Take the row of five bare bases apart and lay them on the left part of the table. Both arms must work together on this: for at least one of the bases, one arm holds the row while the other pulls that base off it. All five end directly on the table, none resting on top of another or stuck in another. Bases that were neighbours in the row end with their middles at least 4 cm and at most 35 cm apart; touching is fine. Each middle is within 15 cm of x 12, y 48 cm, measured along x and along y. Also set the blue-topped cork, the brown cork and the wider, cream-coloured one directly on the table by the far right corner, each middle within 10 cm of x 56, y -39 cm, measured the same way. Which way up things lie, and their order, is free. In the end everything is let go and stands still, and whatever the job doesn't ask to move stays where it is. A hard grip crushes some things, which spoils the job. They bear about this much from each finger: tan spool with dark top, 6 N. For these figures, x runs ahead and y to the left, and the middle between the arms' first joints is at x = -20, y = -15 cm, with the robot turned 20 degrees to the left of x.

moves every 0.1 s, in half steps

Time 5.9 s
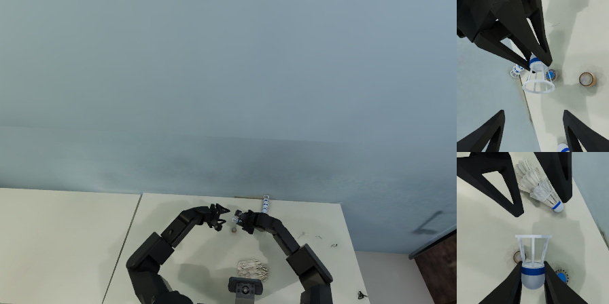C548 R514789389439571536534483592022e599766319 L502784394584549525468581451061e409755328

hold
hold
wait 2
L512504497
L523510492
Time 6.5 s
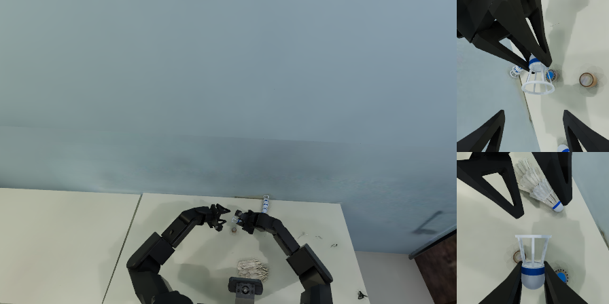C548 R515789389439571536534483592022e599766319 L503785394584549525468581451061e410755328

L537512487
L541514486
L531508489
L521504492
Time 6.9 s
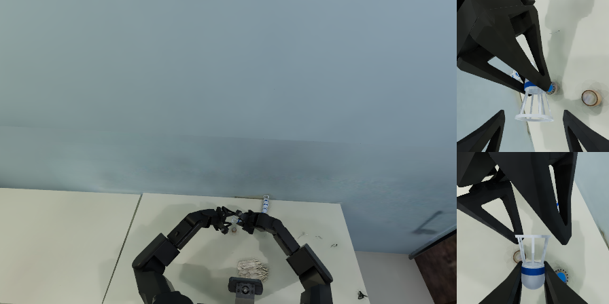C548 R515789389439571536534483592022e599766319 L510787392584549525468581450061e414758329

L508502497
hold
L500496500500500500467
L500496500500500500467
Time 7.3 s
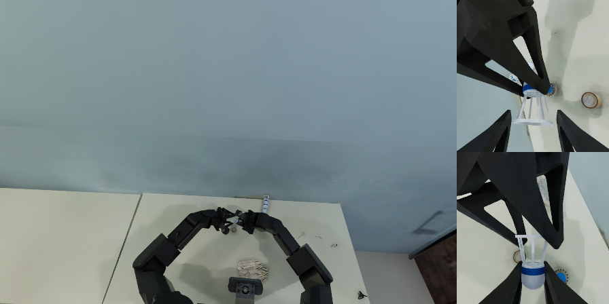C548 R515789389439571536534483592022e599766319 L510788392584549525468581450041e414759329

L500496500500500500481
L500496500500500500493
L500496500500500500493
L500496500500500500493
R500498500500500500526 L500496500
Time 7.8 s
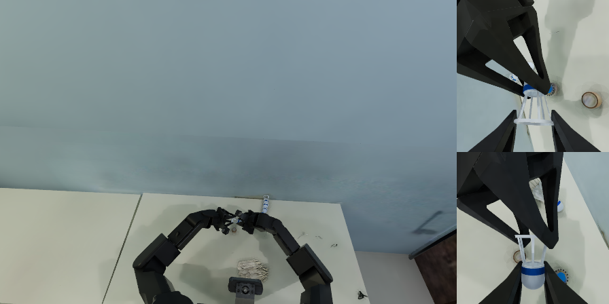C548 R515789389439571536534483592022e599766319 L510788392584549525468581450035e414759329

R500498500500500500526
R516502495500500502518 L485494507
R531504491498502502500 L469494513
R562514497496522500500 L428496526496488502490
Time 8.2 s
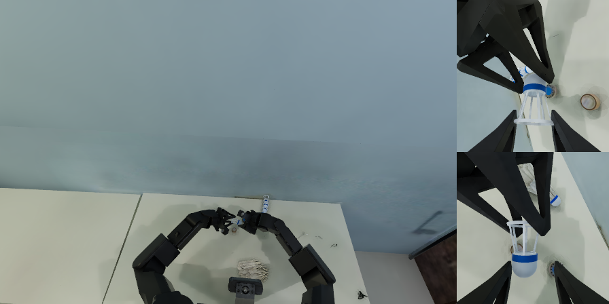C548 R520790390441571538537482591045e602766317 L509787391584548523468580450035e413758329

R574514501494538503500 L385500540489476507490
R565516510492556505500 L376498547479458510490
R553512528490570505500 L387504544471442511490
R533500531493570511500 L405506536468440505490
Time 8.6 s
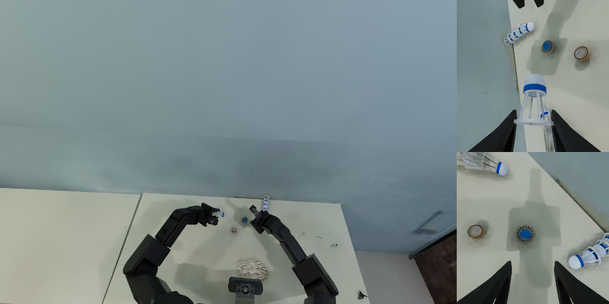C548 R536792396464574557574486566045e602772310 L487786399571559539482568429035e406757324

R519498530495568512500 L412512526466442499490
R527504532493570513500 L416508531467440493490
R531510533493570513500 L415510534467440489490
R533514535493570513500 L410516530467438485490
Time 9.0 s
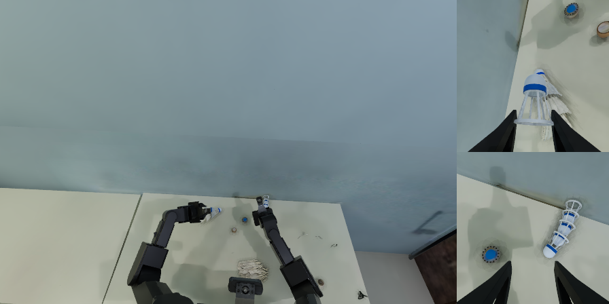C548 R545790404494573568598491519045e589778310 L471785404554567551518550415035e409765317

R535524535491572515500 L408520530466438483490
R533528537493568513500e412508526 L412522526468438477490
R529530538493562513500 L412520526470438475490
R521546528495544510500 L414522522473438472490
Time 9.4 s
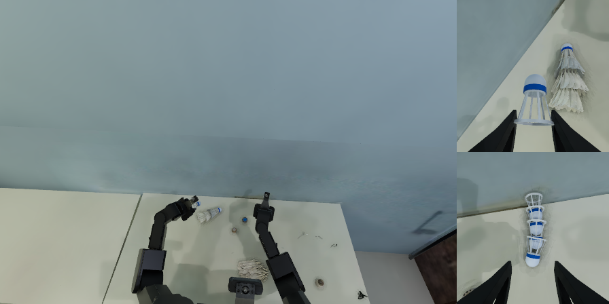C548 R552794412519575563596499472045e574780315 L454786410541571558560527425035e411771313

R514564517495528507500 L416520523477438470490
R508566499492514505500 L423532519481444470490
R497552494492504505500 L427546516483448469490
R495530492496502504500 L450572506486464479490
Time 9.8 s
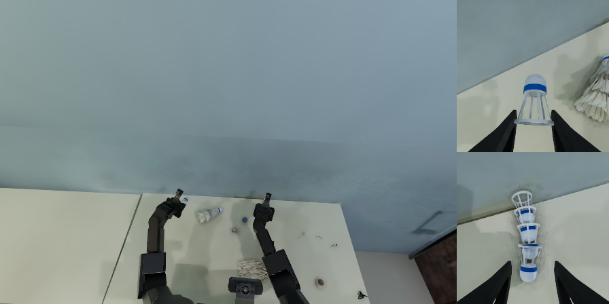C548 R555801414525575561593499463045e570779316 L439789415531569565587506452035e415776309

R491518493e506498501 L472588500491480487490
R491516493496502504500e508496503 L486580495492490495490
R495512494 L489564493492494497490
R502506498 L492536497494496499490
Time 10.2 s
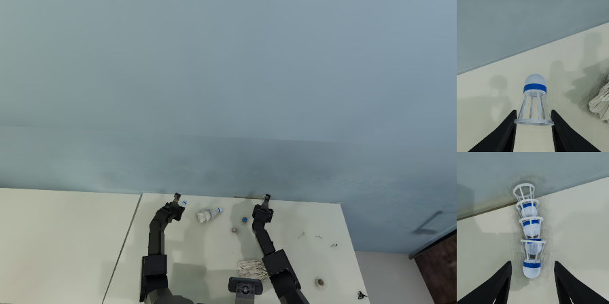C548 R553803413524576560593500463045e570779316 L437799415530569566590502457035e416778307

R500506498 L494524497494498501490
R498506498 L496518496
R500504498 L496516496
R498504498 L496516496
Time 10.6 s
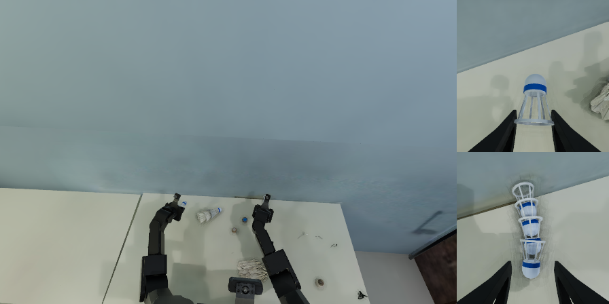C548 R554804413524577560593500463045e570779316 L437800415530569566590502457035e416778307

L496516496
L498514496
L500510498
L500506498
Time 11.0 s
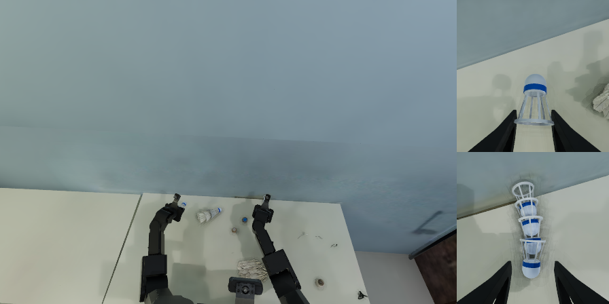C548 R554804413524577560593500463045e570779316 L437802415530570565591501458035e417778307

L500504498
hold
hold
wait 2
R498512500
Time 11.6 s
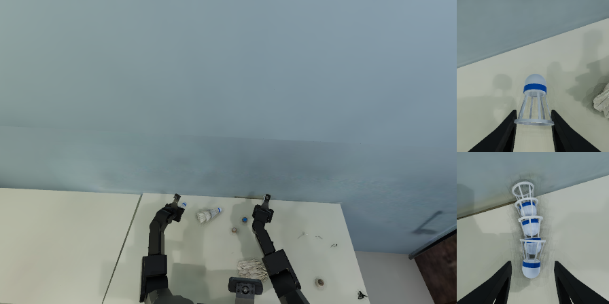C548 R554804413524576560593500463045e570779316 L437802415530570565591501458035e417778307

R498524502500504500500
R500542500498506500500 L500512500
R496552500496508502500 L500524500
R498544498496508502500 L500544498
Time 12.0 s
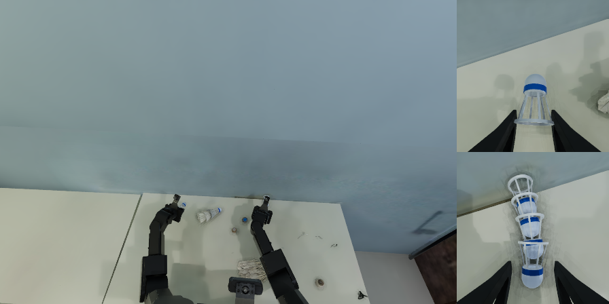C548 R554811414527576560591500460045e568779317 L436804416529569566591501459035e417778307

R500534496496506502500 L502558496
R502514498e507494507 L503550494
R500506498e511492507 L503536494
R502498504502498496468 L504516498498502500521
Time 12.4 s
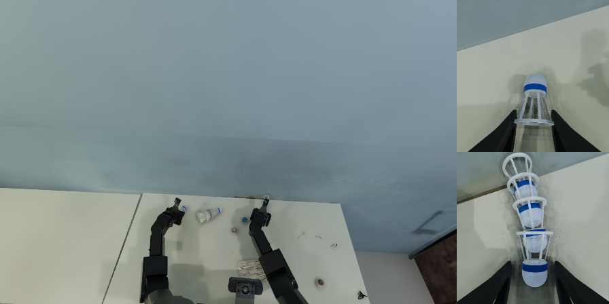C548 R553815413527577558590501457039e567779317 L436812415529570565591501459038e417778307

R506496503500500498468 L504504500500502500521
R504496504500500500481 L502500502500500500515
R504494504500500498493
R506496503500500498493 L504500502
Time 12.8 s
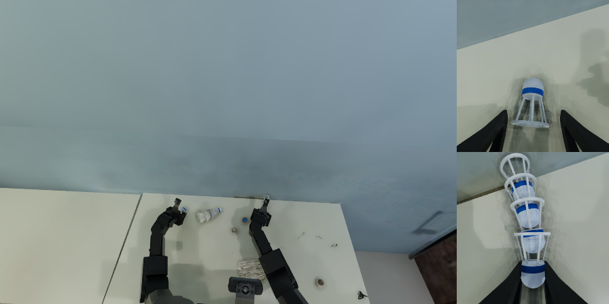C548 R553815413527577558590501457021e567779317 L436812415529570565591500458055e417778307

R504496504502500498493
R504496504
R495496486 L502480502
R487496471 L500462502
